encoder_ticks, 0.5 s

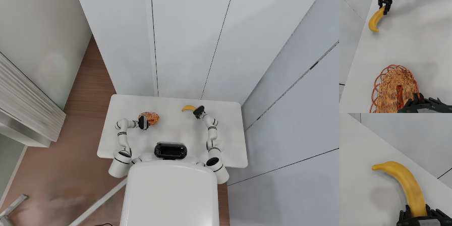R joints 48 113 -68 -26 -146 -35 119, 568 -235 40, 60 15 -78, 58 -76 30, 34. L joints -28 -119 57 61 140 75 -65, 427 188 53, 37 -47 -80, -92 -8 -39, 4. Camera -186 -1 1468, 46 1 -89, 6 -100 2
2600,3331,1278,1749,389,1654,3404,34,1725,689,2699,2739,3636,2896,1305,4

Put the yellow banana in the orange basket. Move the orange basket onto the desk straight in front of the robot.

2579,3334,1269,1686,360,1611,3439,24,1738,704,2737,2772,3614,2905,1272,0
